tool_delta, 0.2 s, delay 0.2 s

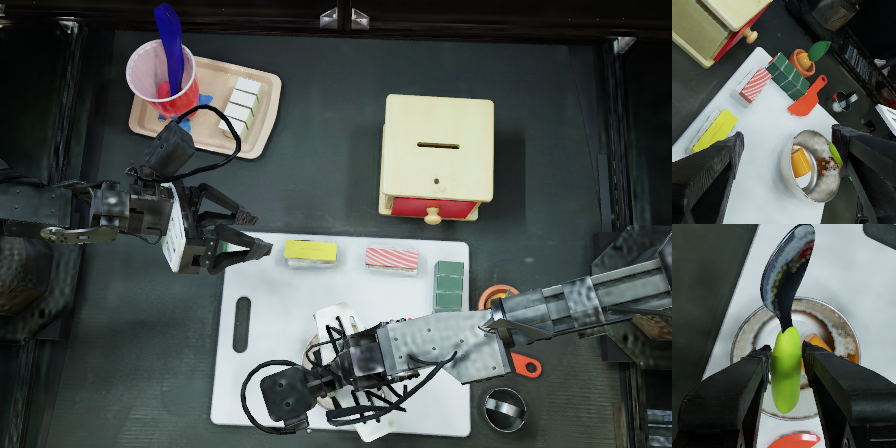R -6 811 8, -32 94 -13, -36 0 93, 19. L -96 725 178, 90 44 3, 34 -64 -69, 60. Camera 924, 0 97 25, 100 0 0

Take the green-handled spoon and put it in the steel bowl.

R490497529499499500481 L500500500500500500501
